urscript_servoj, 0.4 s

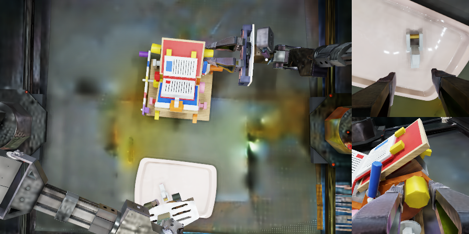R joints -47 21 53 -43 -79 17, 188 -78 112, 7 100 -1, 99 -7 -14, 23. L joints -25 33 -17 4 77 45, -188 28 76, 9 3 -100, -31 95 0, 35. Camera -6 -4 846, 4 1 -100, 1 -100 -1
servoj([-0.8153, 0.3655, 0.9296, -0.7422, -1.3765, 0.3033]) # right
rq_move(160) # right
servoj([-0.4402, 0.5677, -0.2904, 0.0618, 1.3487, 0.7781]) # left
rq_move(115) # left

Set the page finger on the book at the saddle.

rq_move(255) # right
servoj([-0.4380, 0.5982, -0.1964, 0.0645, 1.2250, 0.7743]) # left
rq_move(112) # left
